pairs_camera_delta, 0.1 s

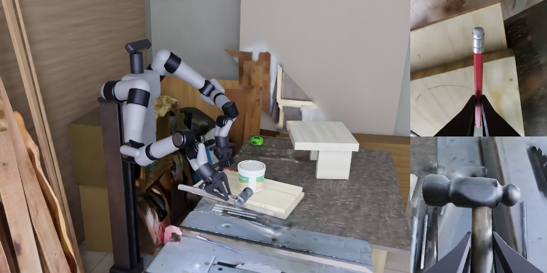R 75 203 1425, 65 76 -6, -44 31 -84, 21. L 84 125 1823, 12 97 23, 74 -24 63, 6. Camera 815, 0 -94 -34

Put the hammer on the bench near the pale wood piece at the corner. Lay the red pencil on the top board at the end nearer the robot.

R: position x=+3 y=-7 z=+3 rotation rx=+0.0 ry=-1.5 rz=-0.5 grip=-21 | L: position x=-15 y=+21 z=-43 rotation rx=-0.4 ry=+4.7 rz=+1.8 grip=-6
